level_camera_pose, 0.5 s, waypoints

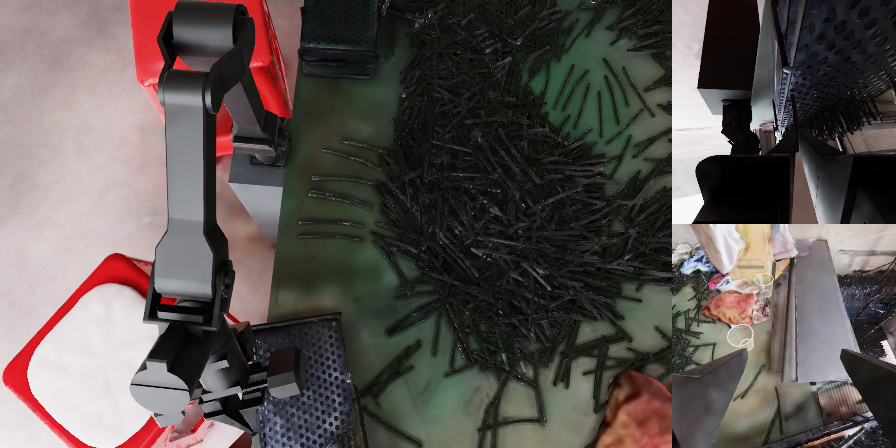R 169 480 -350, 75 66 -8, -10 -1 -99, 86. L -110 611 -108, 27 63 -73, 96 -14 24, 2. Camera 747, 0 97 26, 100 0 0
R542620163575566492490499401086 L473653223527563427596486524002

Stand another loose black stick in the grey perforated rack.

L473656223527563427596486524000
